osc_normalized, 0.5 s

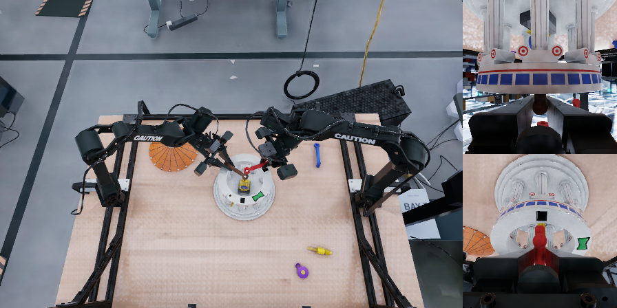R 75 -83 193, -20 47 -86, -91 -42 -2, 13. L 81 29 152, -54 -76 -36, 82 -58 1, 13. Camera -265 1 1040, 41 3 -91, 1 -100 -2

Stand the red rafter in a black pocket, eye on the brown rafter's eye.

[-0.032, 0.031, -0.002, 0.012, 0.024, -0.009, 1.00, 0.000, 0.000, 0.000, 0.000, 0.000, 0.000, 1.00]
